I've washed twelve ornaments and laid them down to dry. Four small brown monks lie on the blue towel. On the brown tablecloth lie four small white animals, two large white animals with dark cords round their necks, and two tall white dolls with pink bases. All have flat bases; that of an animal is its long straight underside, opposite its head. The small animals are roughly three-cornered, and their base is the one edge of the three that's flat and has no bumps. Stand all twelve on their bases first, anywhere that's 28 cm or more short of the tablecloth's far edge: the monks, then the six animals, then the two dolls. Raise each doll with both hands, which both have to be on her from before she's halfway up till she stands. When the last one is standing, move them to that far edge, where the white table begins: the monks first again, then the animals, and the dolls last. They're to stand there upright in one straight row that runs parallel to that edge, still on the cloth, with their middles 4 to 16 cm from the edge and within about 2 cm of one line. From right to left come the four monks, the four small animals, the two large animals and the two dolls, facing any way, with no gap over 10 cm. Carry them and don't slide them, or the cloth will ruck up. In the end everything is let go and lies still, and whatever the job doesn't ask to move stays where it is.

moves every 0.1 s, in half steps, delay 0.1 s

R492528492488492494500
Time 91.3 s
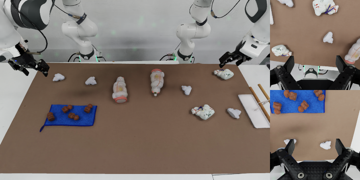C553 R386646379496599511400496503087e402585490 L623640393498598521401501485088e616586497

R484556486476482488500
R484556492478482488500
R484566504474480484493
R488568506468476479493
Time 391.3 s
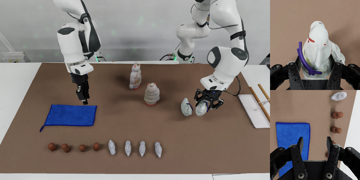C553 R441674361510592461506461408054e407584497 L597688359488598482414498552058e614589484

R461480567512524482500 L453494425500476496490
R459478571514526480500 L447492419502472496490
R467482565512520484500 L457492431502476496490
R465480567512520482500 L455494429502476496490
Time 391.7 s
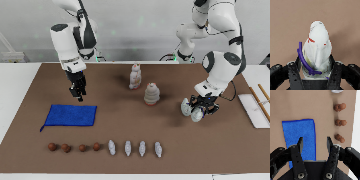C553 R436671365510593464492465407054e405583501 L589689350489597481410499543058e612593477

R465480567512524482500 L453492427502476496490
R461480569514526480500 L447490421502472496490
R469482565512520482500 L459490433502476496490
R471480566512520482500 L459492429502476494490
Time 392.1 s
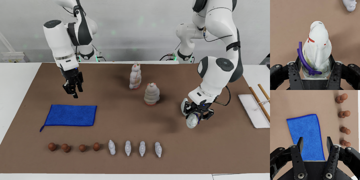C553 R431669368511594468479470407054e404583504 L580689341491598480406498534058e610598469

R471480568512522482500 L459494425502474494490
R467480571512526480500 L455492417502472494490
R473482566510520482500 L465492427502476496490
R473482568512522482500 L465504425500474496490
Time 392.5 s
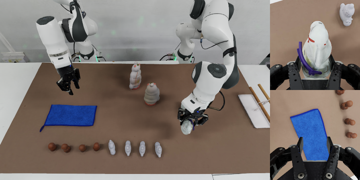C553 R425667372511595471466476409054e402582507 L571689333493598480403498526058e606604461

R473482570512524482500 L465514423500472494490
R469480569514526480500 L461522419500468494490
R477482564510520482500 L471516432500474494490
R477480564510520482500 L481534440500474494490
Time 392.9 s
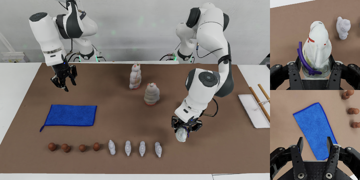C553 R420665376512596474454482413054e401582510 L563692325494598480401498517058e602613452

R477480566512522482500e497502556 L493552448498472494490
R475480568512526482500e499502556 L499564454498468494490
R481482560510520484500 L505552462498474494490
R483478560510522484500 L505546466498480496490
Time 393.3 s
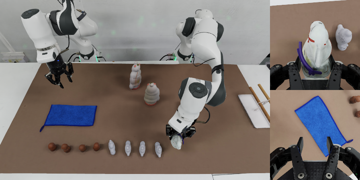C553 R414663380513597478443489419054e400582513 L559701320497598481400498507058e597623446

R485478562510522482500 L509538468496486496490
R485476560510522482500 L513532470496488496490
R487476556510518484500 L514528474496488496490
R497480548506512486500 L516522476496488496490
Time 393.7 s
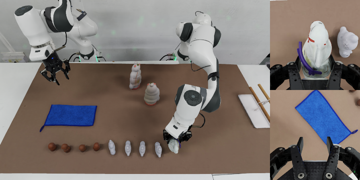C553 R409661384514597480433495426054e400582516 L557709318497598482400498505058e596628443

R507484540504506488500 L518516478494488496490
R513488536502502488500 L518512480494490494490
R515490534502500488500 L520508484496490494490
R515490534502498490500 L518508486496490494490
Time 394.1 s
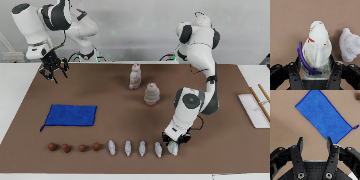C553 R408660385514597481430496429054e400583517 L557714317497598481400498504058e595631442

R515490534502498490500 L520508486496490496490
R511490530500498492500 L520508486496490496490
R506494522500498494500 L520508488498490496490
R502502516 L520508490498490496490
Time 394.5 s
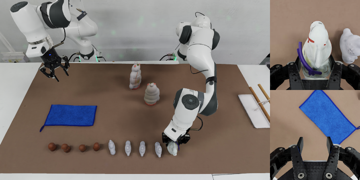C553 R409658388517597482429500430054e400583519 L556715316497598481400498504058e595631442

R502506508 L520508490498490496490
R502508502 L520508490498490496490
R502504496 L520508490498490496490
R500502494 L520508490498490496490
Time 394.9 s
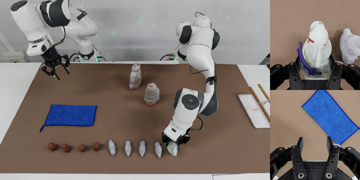C553 R410659390519597483430501429054e400583521 L557715316497598480400498504058e595631442

R498500492 L518508490498490496490
R498500492 L516508492500494498490
R498500492 L512506494
R500500492 L510506496
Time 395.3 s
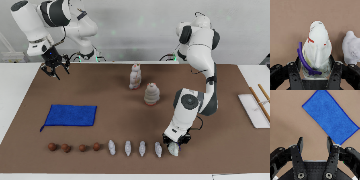C553 R410659390519597483430501429054e400583521 L558715316499598479400500501058e595631442

R500500494 L510506496
R500500494 L508506498
R500502496 L506506498
R500502496 L504506500
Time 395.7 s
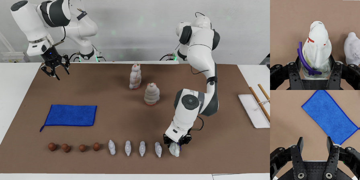C553 R410659390519597482430500429054e400583521 L559715315500598479400500500058e595632442

R500502496 L500506502
L500506502
L500506502
L500506502
L500506502
L500506504
L500506504
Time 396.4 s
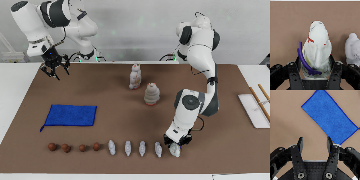C553 R410659389519597482430501429054e400583521 L559715315500598479400500500058e596632442

L500506504
L500506504
L500506504
L500506504
L500506504
L500506504
L500506504
L500504504502500500519
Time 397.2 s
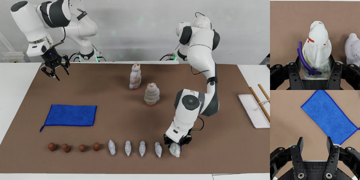C553 R410659389518597482430500429054e400583520 L559715315500598479400500500058e596632442

L500500504502500500519
L500498504502500500519
L498494504502500500514
L494466504
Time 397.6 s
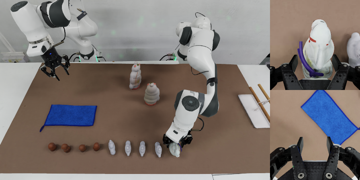C553 R410659389518597482430500429054e400583520 L560717315500598480400500500076e596632441

L492440506
L492408512
L494384520
L503358538
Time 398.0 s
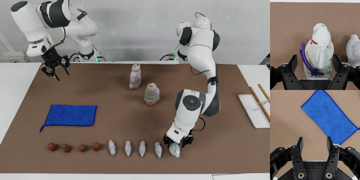C553 R410659389518597482430500429054e400583520 L560713314501598479400500499077e596632442

L513342556
L535350583502500500500
L554368607
L564408621504498502500
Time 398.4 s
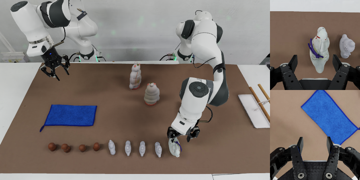C553 R410659389518597482430500429054e400583520 L563694317501597478400501498077e598623447

L566438627
L562458627
L536474603502502504500
L532480601502504506506
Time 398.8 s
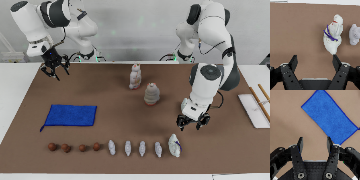C553 R410659389518597483430501429054e400583520 L574685328504598479400503495077e603608457

L534484603502504506506
L542484607502504506506
L532482591500504508500
L536480595500506508500
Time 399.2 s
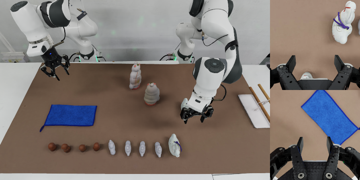C553 R410659389518597483430501429054e400583520 L581685338505598480400503493083e606600466

L538480599500506506500
L546482607500504506500
L532482591500504506500
L536486593498504506506
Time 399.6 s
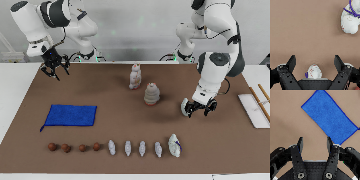C553 R410659389518597483430501429054e400583520 L588685347505598480400503493083e609594474

L540492595498506508506
L544496599498506508505
L535494587498506506500
L529496580498504506500
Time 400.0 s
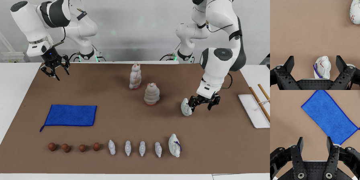C553 R410659389518597483430501429054e400583520 L596687355504598480400503492088e611591482

L519498572498504506500
L517500566498506506500
L515500560498506506500
L511496554498506508500
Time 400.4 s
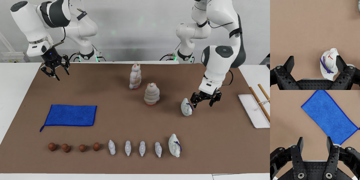C553 R410659389518597483430501429054e400583520 L600689362505598481400503491088e612588487

L507492550498506508500
L505490546498506506500
L505488544496504506500
L503488542496504506500
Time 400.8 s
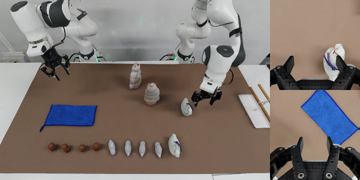C553 R410659389518597483430501429054e400583520 L603691365504598481400503491088e613588489

L505490544496504506500
L501488540498506506500
L499484536498506506500
L495482530498506506500
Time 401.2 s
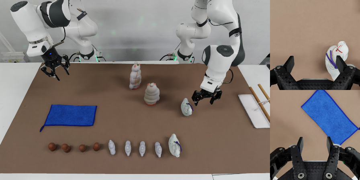C553 R410659389518597483430501429054e400583520 L604692367505598481400503491088e613587491

L494480528496506506500
L494480528496506506500
L494482528496506506500
L496482526498504504500
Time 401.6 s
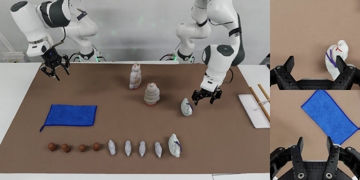C553 R410659389518597483430501429054e400583520 L604692368503598481400502492088e613587492

L498484520
L500488510
L500494502
hold
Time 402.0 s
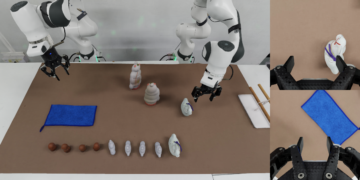C553 R410659389519597483430501429054e400583520 L603689371502598479400501493088e613586496

L500504494
L498506494
L498506494
L498504494
L498504494
L498504494
L498504494
L498502494
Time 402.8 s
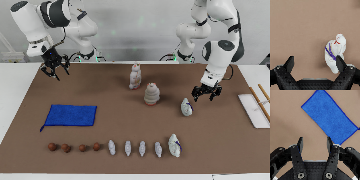C553 R410659389519597483430501429054e400583520 L603690372502598480400500493088e613586497

L498500492
L500498494
L500498496
hold
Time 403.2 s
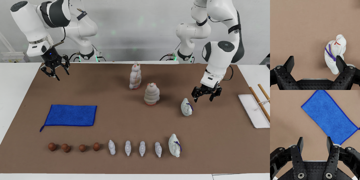C553 R410659389519597483430501429054e400583520 L603690371502598480400500493088e613586496

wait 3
L478516508
L458534513
L436552519
L424564525
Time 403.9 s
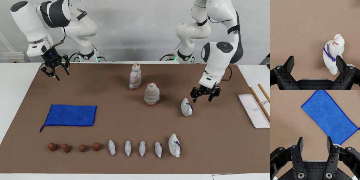C553 R410659389519597483430501429054e400583520 L601692371501598480400500494088e613586495

L430562525
L444568519
L458572515
L476572508
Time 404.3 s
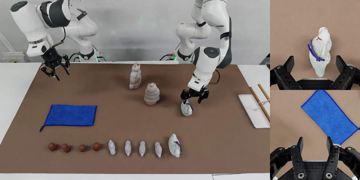C553 R410659389519597483430501429054e400583520 L590701374500598481400499495088e611587491

L486568504
L494556500
L498546500
L498534500
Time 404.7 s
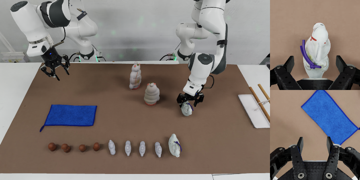C553 R410659389519597483430501429054e400583520 L588711374500598481400499494088e610589486

L500526502
L500514502
L502504504
L502500504
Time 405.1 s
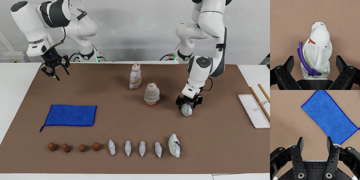C553 R410659389519597483430501429054e400583520 L587715373500598481400499494088e610590483

L502500504
L502500504496498498460
L502500504496498498460
L502500506496498498460
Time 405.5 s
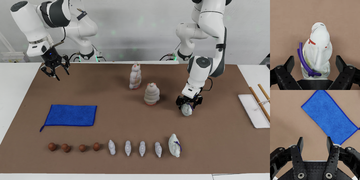C553 R410659389519597483430501429054e400583520 L587715373501598481400500494080e610590483

L502500508498498498460
L500500508498500500460
L500500508500500500460
L500474508500500500460
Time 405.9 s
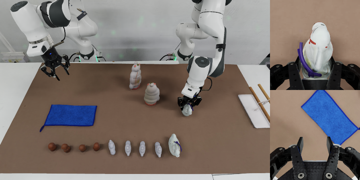C553 R410659389519597483430501429054e400583520 L587715373502598480400500493057e610590483

L500450506
L498420482500502500490
L495392458
L491404430502504500490
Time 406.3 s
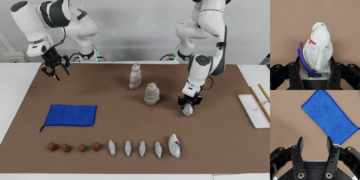C553 R410659389519597483430501429054e400583520 L588711372502598479400501493057e610589485

L488428410502506502490
L484460400504508502490
L485486416504508504490
L486506410506508504490
